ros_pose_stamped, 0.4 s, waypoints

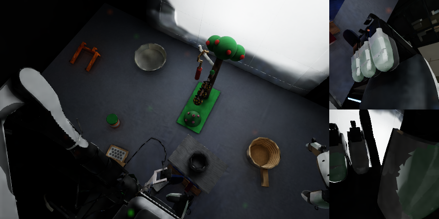R 421 -274 185, 10 39 -91, -92 -33 -23, 95, tips 29 132 73, 30 10 82, 22 75 8, 38 73 -4, 53 71 -16. L 231 -31 46, 60 -32 -73, -47 -88 -1, 43, tips 26 -107 80, 26 -38 83, 19 -74 16, 36 -73 4, 52 -73 -8. Camera 186 16 740, 32 19 -93, 51 -86 0
right_pose: {position: {x: 0.4213, y: -0.2735, z: 0.1851}, orientation: {x: -0.811, y: 0.548, z: 0.072, w: 0.193}}
right_gripper: {position: 0.0950}
right_thumb: {thumb_x: 0.0292, thumb_y: 0.1319, thumb_z: 0.0734}
right_index: {index_x: 0.0300, index_y: 0.0104, index_z: 0.0823}
right_middle: {middle_x: 0.0218, middle_y: 0.0750, middle_z: 0.0083}
right_ring: {ring_x: 0.0381, ring_y: 0.0727, ring_z: -0.0044}
right_little: {little_x: 0.0533, little_y: 0.0707, little_z: -0.0162}
left_pose: {position: {x: 0.2309, y: -0.0312, z: 0.0464}, orientation: {x: 0.902, y: -0.229, z: 0.357, w: 0.084}}
left_gripper: {position: 0.0431}
left_thumb: {thumb_x: 0.0261, thumb_y: -0.1066, thumb_z: 0.0800}
left_index: {index_x: 0.0256, index_y: -0.0379, index_z: 0.0827}
left_middle: {middle_x: 0.0190, middle_y: -0.0737, middle_z: 0.0160}
left_ring: {ring_x: 0.0355, ring_y: -0.0734, ring_z: 0.0043}
left_little: {little_x: 0.0516, little_y: -0.0732, little_z: -0.0075}

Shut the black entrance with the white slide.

right_pose: {position: {x: 0.4228, y: -0.2748, z: 0.1857}, orientation: {x: -0.811, y: 0.547, z: 0.071, w: 0.195}}
left_pose: {position: {x: 0.2377, y: -0.0388, z: 0.0264}, orientation: {x: 0.901, y: -0.230, z: 0.358, w: 0.088}}
left_gripper: {position: 0.0090}
left_thumb: {thumb_x: 0.0278, thumb_y: -0.0952, thumb_z: 0.0775}
left_index: {index_x: 0.0261, index_y: -0.0491, index_z: 0.0795}
